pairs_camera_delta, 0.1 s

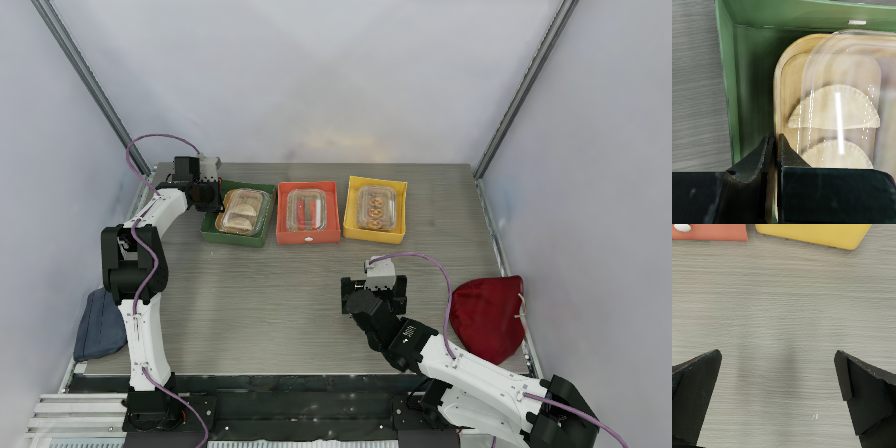R 82 161 860, -5 -48 88, 100 -5 3, 93. L -356 -55 1101, 18 -6 98, 98 2 -18, 3. Camera 940, 3 -55 -83

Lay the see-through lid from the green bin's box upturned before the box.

R: position x=-26 y=-11 z=-3 rotation rx=+9.6 ry=+3.1 rz=-10.8 | L: position x=-1 y=-3 z=-7 rotation rx=+0.0 ry=-0.3 rz=-0.4 grip=-3
